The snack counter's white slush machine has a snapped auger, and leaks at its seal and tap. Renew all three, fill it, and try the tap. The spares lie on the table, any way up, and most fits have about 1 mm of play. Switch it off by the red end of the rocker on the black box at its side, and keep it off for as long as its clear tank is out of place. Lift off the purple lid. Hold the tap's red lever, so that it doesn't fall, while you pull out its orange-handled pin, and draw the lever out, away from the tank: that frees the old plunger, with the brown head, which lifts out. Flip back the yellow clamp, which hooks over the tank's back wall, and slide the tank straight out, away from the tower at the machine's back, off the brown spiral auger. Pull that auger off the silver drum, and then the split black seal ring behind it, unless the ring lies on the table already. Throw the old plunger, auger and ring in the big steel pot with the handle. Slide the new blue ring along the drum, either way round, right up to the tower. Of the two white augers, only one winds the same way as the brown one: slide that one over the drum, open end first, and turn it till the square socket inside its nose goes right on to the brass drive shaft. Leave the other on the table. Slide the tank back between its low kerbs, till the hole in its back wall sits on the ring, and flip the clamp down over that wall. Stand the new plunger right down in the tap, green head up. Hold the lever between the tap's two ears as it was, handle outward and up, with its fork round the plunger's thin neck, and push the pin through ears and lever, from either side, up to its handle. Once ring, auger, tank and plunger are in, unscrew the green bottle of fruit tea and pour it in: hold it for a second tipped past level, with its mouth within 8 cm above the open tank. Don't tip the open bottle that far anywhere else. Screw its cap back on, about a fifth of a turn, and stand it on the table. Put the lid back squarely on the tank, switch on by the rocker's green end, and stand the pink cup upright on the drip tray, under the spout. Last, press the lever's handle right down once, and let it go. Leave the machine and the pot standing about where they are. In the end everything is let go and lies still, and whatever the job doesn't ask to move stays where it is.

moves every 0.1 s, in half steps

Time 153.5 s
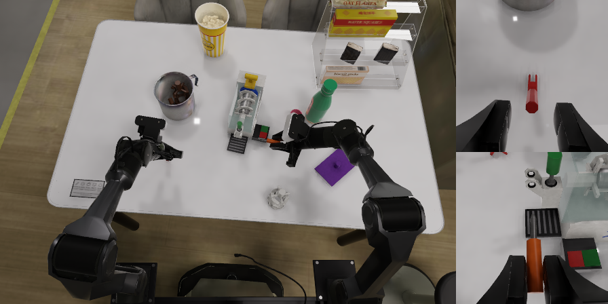C568 R537715348426565520526500597011 L452717342508589546598502480033

L497526484482496499500
L503524484482496497500
L505524484484496497500
L505524484484498497500
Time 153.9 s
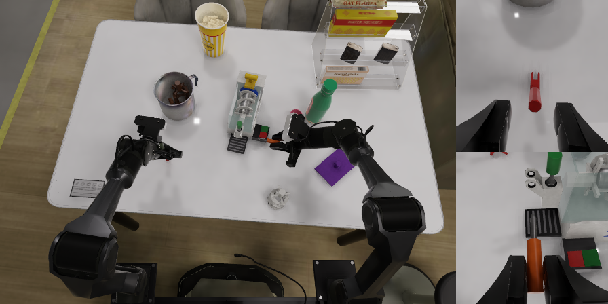C568 R537715348426565520526500597011 L452718342507590543598502481033

L503518484486498497500
L503512488490498496500
L504504494494498498500
L502502498
